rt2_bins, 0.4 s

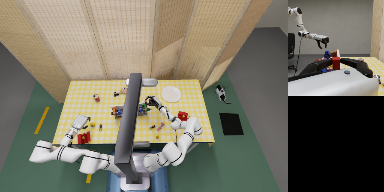R 480 -97 249, -8 98 16, 100 8 -3, 14, tips -7 81 131, -5 120 138, -14 89 85, -32 88 81, -51 93 79. L 331 373 193, 19 -32 -93, 87 -39 31, 34, tips 13 67 134, 16 124 141, 20 86 84, 37 87 77, 56 94 73. Camera -163 -44 1365, 53 -3 -85, -5 -100 1

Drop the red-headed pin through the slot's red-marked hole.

0 128 129 123 128 128 128 255 128 128 128 128 128 128 128 128 128 128 128 128 128 128 128 128 128 128 128 128 128 164 128 128 128 128 128 128 128 128 128 128 128 128 128 128 128
